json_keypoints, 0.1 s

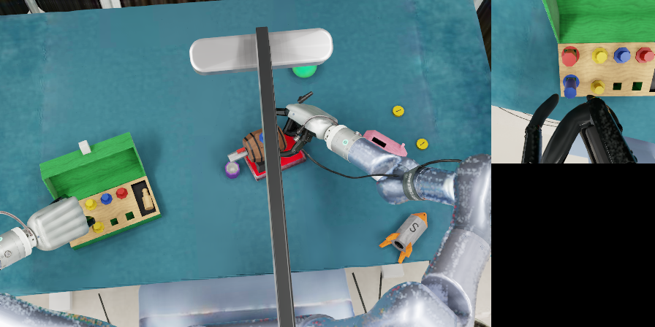R 449 -81 100, -26 84 -48, 95 30 1, 63, tips -13 87 128, -24 138 147, -25 78 85, -39 80 71, -56 81 63. L 307 364 93, 0 1 -100, 27 -96 -1, 36, tips 33 90 124, 54 123 141, 40 78 77, 54 79 64, 69 81 54. Camera -60 29 1331, 35 -3 -94, -9 -100 0
{"right": {"points": [480.0, -181.1, 157.9, 409.2, -93.3, 99.7, 488.3, -68.3, 100.3], "thumb": [-12.6, 87.3, 128.1], "index": [-23.9, 138.4, 146.7], "middle": [-24.5, 78.0, 84.7], "ring": [-39.0, 79.9, 70.7], "little": [-56.3, 80.7, 62.9]}, "left": {"points": [306.4, 362.4, 213.4, 314.5, 336.7, 93.2, 299.3, 390.4, 93.7], "thumb": [32.8, 90.3, 124.0], "index": [54.1, 123.4, 140.9], "middle": [40.0, 78.0, 77.0], "ring": [53.9, 78.9, 64.4], "little": [69.1, 81.3, 53.7]}}

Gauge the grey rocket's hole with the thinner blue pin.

{"right": {"points": [480.1, -181.2, 158.1, 431.6, -86.3, 100.1, 466.1, -75.4, 100.3], "thumb": [-12.8, 86.6, 128.9], "index": [-23.9, 138.3, 146.7], "middle": [-24.5, 78.0, 84.6]}, "left": {"points": [307.4, 363.5, 211.0, 314.4, 339.6, 90.7, 299.7, 390.1, 91.3], "thumb": [32.9, 90.1, 124.2], "index": [54.1, 123.8, 141.0], "middle": [39.9, 78.1, 76.8]}}
